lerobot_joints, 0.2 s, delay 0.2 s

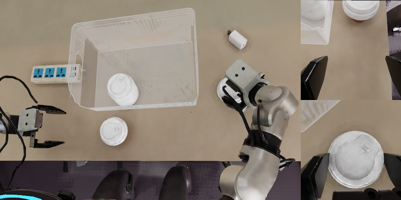R joints -55 -53 30 58 15 10 71, 371 -254 47, 39 46 -79, 77 -64 1, 70. L joints -14 80 -8 -2 -36 8 -78, 220 207 96, 11 -70 -71, -99 -16 1, 81. Camera 155 -194 705, 24 24 -94, 11 -97 -22
{"right_j1.pos": -55.2, "right_j2.pos": -53.4, "right_j3.pos": 29.9, "right_j4.pos": 57.8, "right_j5.pos": 15.0, "right_j6.pos": 10.4, "right_j7.pos": 70.8, "right_grip.pos": 85, "left_j1.pos": -14.5, "left_j2.pos": 79.7, "left_j3.pos": -8.4, "left_j4.pos": -1.9, "left_j5.pos": -36.2, "left_j6.pos": 7.5, "left_j7.pos": -77.6, "left_grip.pos": 99}

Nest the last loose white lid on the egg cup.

{"right_j1.pos": -14.3, "right_j2.pos": -76.9, "right_j3.pos": 5.0, "right_j4.pos": 0.3, "right_j5.pos": 42.4, "right_j6.pos": 24.5, "right_j7.pos": 60.5, "right_grip.pos": 79, "left_j1.pos": -14.5, "left_j2.pos": 79.7, "left_j3.pos": -8.4, "left_j4.pos": -1.9, "left_j5.pos": -36.2, "left_j6.pos": 7.5, "left_j7.pos": -77.6, "left_grip.pos": 100}
